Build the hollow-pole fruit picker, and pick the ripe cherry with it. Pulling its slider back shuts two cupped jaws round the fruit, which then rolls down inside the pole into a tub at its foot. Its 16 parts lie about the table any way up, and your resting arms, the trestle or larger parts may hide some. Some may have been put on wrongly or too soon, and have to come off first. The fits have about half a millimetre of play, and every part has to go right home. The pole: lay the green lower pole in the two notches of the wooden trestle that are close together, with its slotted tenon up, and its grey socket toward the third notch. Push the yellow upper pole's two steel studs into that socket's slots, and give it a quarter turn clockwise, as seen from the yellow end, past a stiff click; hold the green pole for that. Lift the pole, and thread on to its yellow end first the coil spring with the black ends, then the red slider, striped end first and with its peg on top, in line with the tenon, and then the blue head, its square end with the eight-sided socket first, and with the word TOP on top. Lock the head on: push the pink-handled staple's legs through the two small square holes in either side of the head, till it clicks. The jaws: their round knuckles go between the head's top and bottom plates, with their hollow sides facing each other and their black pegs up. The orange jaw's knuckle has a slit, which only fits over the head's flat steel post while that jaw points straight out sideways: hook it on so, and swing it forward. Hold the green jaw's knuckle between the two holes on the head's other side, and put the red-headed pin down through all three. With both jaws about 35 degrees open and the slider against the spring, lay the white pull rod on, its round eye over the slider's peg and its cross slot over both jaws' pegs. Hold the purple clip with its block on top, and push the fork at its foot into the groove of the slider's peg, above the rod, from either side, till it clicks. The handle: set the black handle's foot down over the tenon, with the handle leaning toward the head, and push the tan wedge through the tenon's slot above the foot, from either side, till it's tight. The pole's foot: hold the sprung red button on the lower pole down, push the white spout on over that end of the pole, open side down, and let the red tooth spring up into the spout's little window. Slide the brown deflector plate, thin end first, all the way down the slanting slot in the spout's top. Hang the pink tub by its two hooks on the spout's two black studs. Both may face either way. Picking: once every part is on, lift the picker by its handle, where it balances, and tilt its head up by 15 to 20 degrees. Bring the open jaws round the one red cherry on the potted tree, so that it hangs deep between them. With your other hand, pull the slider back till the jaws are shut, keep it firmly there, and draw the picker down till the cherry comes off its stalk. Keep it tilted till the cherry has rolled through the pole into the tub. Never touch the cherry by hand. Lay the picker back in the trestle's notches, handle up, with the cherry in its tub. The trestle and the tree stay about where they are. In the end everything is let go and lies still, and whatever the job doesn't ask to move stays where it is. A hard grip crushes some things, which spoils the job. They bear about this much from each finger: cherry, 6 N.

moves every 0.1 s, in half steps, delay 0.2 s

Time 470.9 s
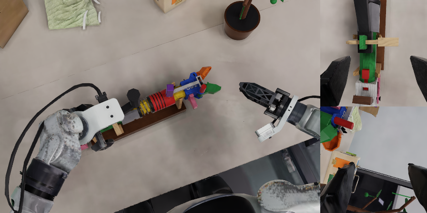C573 R540685319414508551478405479062e589645265 L467696300531592524540511409069e440651246

L501496504503502505500
L503496505503502503500
L503494505503504503500
L504494506503504503500
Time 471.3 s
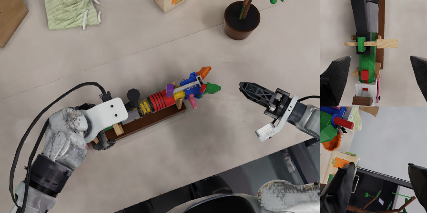C573 R540685319414508551478405479062e589645265 L467696300529593523540510409069e441650247

L503494505503504503500
L501496503
hold
hold
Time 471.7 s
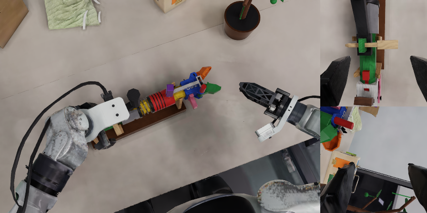C573 R540685319414508551478405479062e589645265 L468696300528593523539511409069e441650248

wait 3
L501508504502500501500
L504514506
L506518508
L506518506502500501500
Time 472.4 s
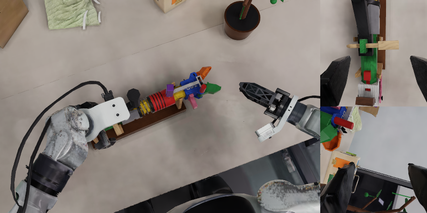C573 R540685319414508551478405479062e589645265 L468696301528593525538513408069e441650248

L504518506
L504518506
L505516504
L502510501
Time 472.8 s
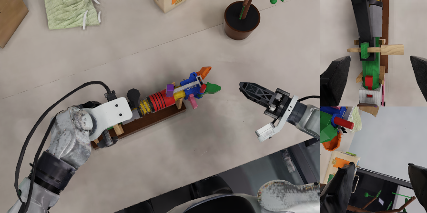C573 R540685319414508551478405479062e589645265 L469699302527593526538514408069e441652249

L500506500
L500504500
L498504499
L499504497
